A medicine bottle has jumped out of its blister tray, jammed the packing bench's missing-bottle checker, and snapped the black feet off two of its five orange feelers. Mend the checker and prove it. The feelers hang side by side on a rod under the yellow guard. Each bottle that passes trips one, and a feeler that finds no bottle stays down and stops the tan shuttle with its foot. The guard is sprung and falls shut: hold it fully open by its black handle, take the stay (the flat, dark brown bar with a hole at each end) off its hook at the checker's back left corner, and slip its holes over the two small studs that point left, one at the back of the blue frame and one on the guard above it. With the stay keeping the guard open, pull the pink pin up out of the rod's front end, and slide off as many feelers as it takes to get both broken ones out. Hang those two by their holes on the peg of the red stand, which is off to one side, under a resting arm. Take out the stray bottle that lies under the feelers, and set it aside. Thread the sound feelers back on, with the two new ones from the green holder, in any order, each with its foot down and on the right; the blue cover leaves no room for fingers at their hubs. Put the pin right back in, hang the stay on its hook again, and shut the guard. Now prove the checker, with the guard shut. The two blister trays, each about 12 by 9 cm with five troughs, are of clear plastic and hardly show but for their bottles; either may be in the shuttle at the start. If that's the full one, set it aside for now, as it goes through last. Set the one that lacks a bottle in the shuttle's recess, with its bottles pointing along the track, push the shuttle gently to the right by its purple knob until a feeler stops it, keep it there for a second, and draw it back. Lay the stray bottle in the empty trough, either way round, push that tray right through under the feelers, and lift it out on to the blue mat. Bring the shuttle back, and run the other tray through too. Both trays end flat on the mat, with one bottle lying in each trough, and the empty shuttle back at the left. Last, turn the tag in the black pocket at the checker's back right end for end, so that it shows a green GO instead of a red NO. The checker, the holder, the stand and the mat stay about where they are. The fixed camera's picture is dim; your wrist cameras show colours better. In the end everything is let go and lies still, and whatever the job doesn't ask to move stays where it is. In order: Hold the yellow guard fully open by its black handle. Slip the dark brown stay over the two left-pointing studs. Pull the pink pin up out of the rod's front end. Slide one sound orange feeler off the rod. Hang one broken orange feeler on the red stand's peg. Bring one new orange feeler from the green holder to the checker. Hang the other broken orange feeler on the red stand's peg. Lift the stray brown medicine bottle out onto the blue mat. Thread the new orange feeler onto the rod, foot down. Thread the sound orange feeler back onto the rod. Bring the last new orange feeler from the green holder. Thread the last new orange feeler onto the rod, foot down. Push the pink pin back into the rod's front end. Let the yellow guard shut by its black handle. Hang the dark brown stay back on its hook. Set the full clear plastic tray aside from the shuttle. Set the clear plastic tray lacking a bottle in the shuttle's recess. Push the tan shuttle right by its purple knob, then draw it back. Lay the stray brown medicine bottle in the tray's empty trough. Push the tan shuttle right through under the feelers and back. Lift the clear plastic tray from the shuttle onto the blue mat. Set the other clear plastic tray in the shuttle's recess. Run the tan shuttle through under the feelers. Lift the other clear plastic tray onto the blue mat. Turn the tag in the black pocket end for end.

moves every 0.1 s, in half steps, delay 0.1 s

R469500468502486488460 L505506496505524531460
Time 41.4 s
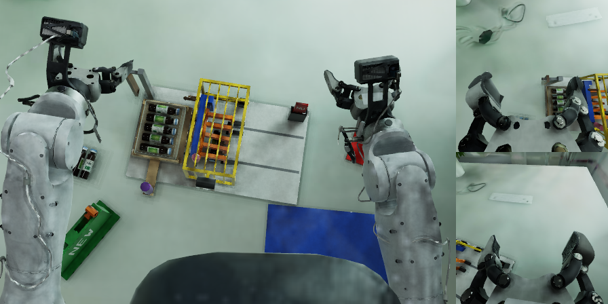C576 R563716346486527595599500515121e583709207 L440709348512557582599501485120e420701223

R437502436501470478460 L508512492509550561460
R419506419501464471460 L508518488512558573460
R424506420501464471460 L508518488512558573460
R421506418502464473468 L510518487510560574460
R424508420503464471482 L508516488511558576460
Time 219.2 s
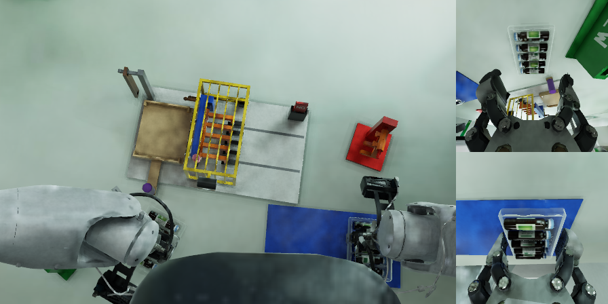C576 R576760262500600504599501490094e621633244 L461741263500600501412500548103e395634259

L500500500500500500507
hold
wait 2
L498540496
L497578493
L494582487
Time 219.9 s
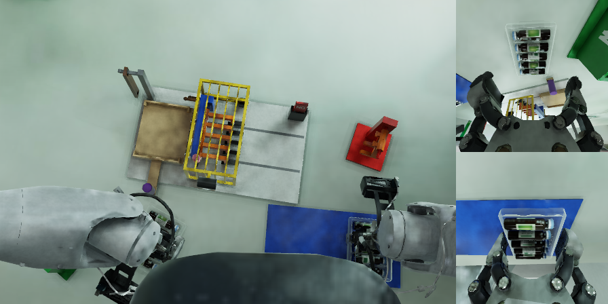C576 R576760262500600504599501490094e621633244 L461748263500600502412499548117e397637260

L495568489e536520524
L498556494e540508526
L494548501
L496528500
L498510496
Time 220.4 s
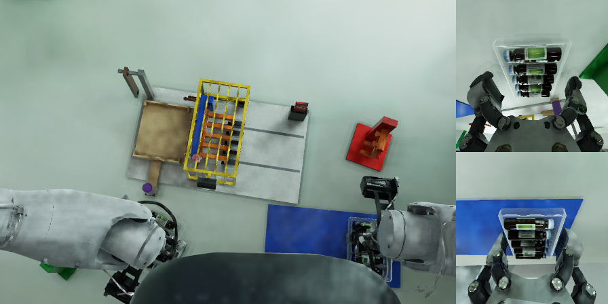C576 R576760262500600504599501490094e621633244 L461760262500600501412499548117e402643264

hold
hold
R500500500500498500514 L499502498498500501461
R500500500500498500513 L499502498498500501461
R500500500497500499510 L499500498500500500473
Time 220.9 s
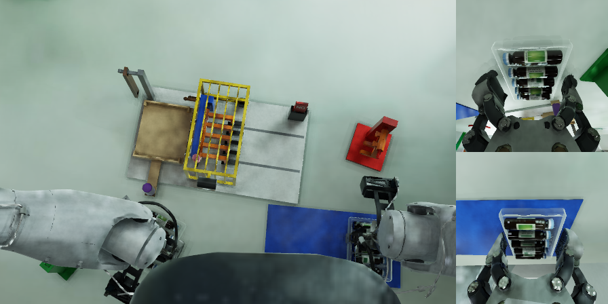C576 R576760262500600504600501490104e621633244 L461761262499600501412499548095e403644264

L499500498500500500484
L499500498500500500484
L499500498500498500484
hold
R502464499
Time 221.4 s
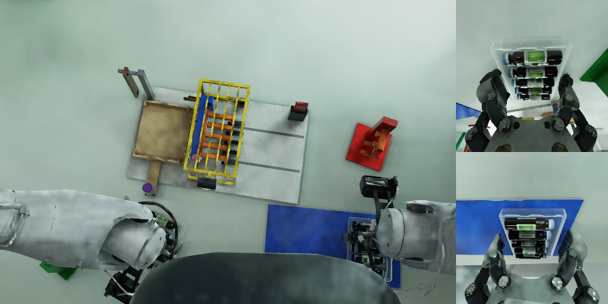C576 R576760262500600503599500490105e620632244 L461761262500600501412499548095e403643264

R502428499
R485420520503500503500 L500486500
R471428539 L500472500e505468507
R451456563504502505500 L496448506e500446504
R436478580503502507500 L490432513
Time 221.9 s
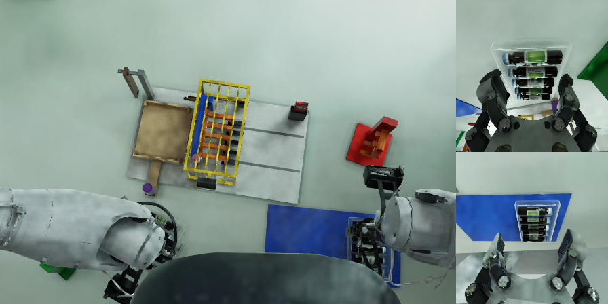C576 R571745268499600503599502489105e620624243 L461756262499600500412499547095e401638263

R433490583502502506500 L474422526500498500490
R431492582502500506500 L459420537500496500490
R431492582501500506500 L451420547503494501490
R432492584501502506500 L451420547503494501490
R432492584502502506500 L457426556502492499490
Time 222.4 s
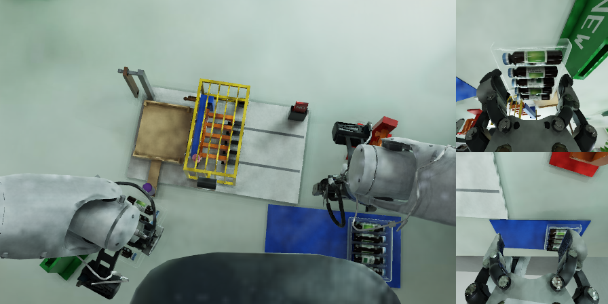C576 R556742286494600504599506487105e610625255 L452738268499600499410500544095e395623257

R431492582503502507500 L462432562504492498490
R431492582503502507500 L476458576504488500490e502466488
R433492581501502506500 L492480582503488501490e522484515
R431492582501502506500 L507506582503490501490
R432492584502502506500 L519522575500490500490
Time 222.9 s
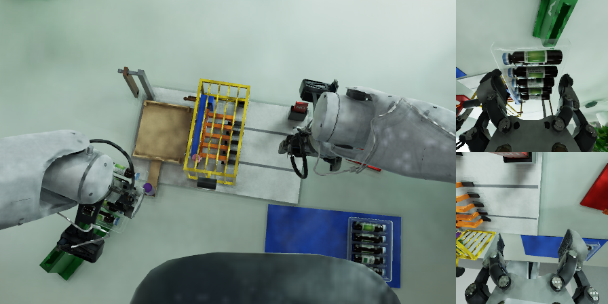C576 R537740309488599505598513485105e595628266 L447728287499600501406499535095e395616255

R459496550 L528536564500490500490
R486500517 L530538563500490500490
L531540561500490500490
L529540562500490500490
L531540561500492500490
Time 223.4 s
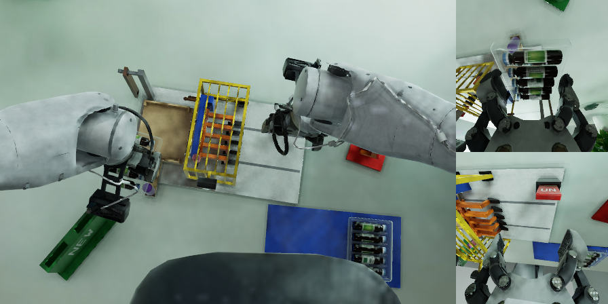C576 R532739316487599506598514484105e588630269 L453736301499600500404499527095e405622264

L531540561500492500490
L531540561500490500490
Re492490501 L530542559500490500490
Re492490501 L530540559500490500490
R503498503 L530540559500490500490
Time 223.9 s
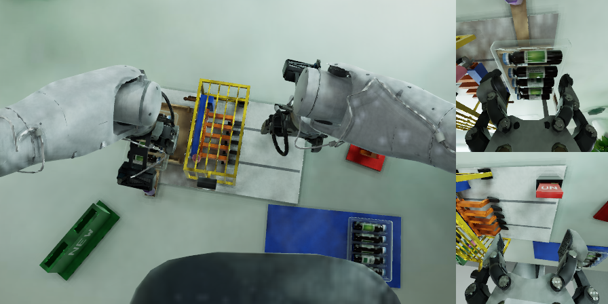C576 R532740315486599505598514484105e587629269 L461747318499600500402499519095e418633272

R502498504 L518524538
L505508511
hold
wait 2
L504510500
L506520499499502498490
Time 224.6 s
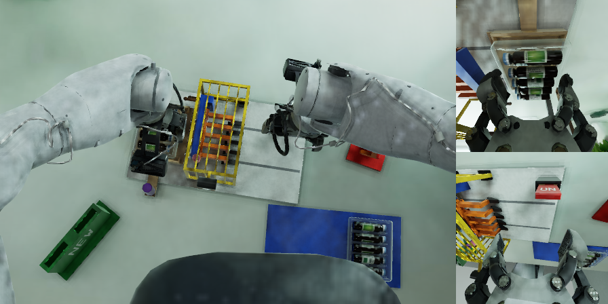C576 R532740315486599505598514484105e587629269 L464750323499600501401499516095e424639274

L506522498
L503518501
L501516502
L501514502
L499508503
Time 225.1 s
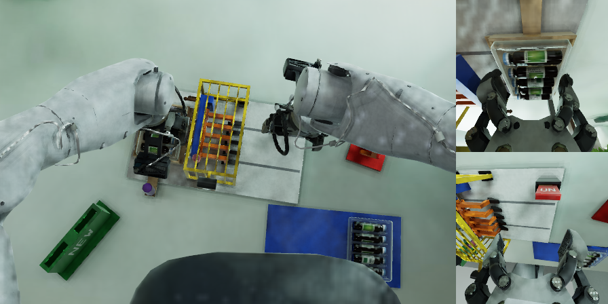C576 R532739315486599506598514484105e587629269 L465755322500600500401500516095e426642274

L501504502
hold
hold
L499500503501500502514
L499500503501500502508
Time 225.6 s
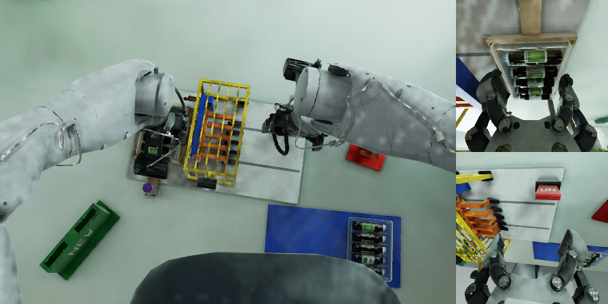C576 R532739315486599506598514484105e587629269 L465756322500600500401500517095e426643274

L501500502500500500505
hold
hold
hold
L493468499
L486436497499496498500
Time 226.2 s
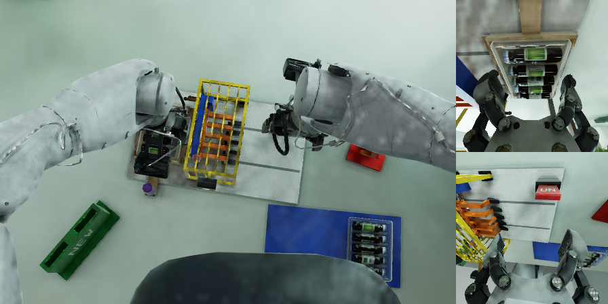C576 R532739315486599506598514484105e587629269 L465755322500600500401500517103e425642273

L462440488493460483500
L444462472485426470500
L440484461481414465500
L457492455481414465500
L477494447478414464500
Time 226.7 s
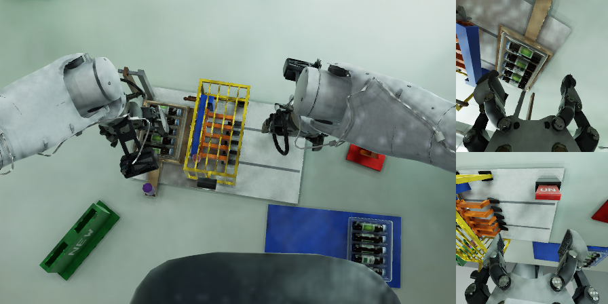C576 R532739315486599506598514484105e587629269 L454745315527596495412522458103e402640262

L488494442478414464500
L498494440480414463500
L501494436480414463500
L503496436478416464500
L502496434478416464500
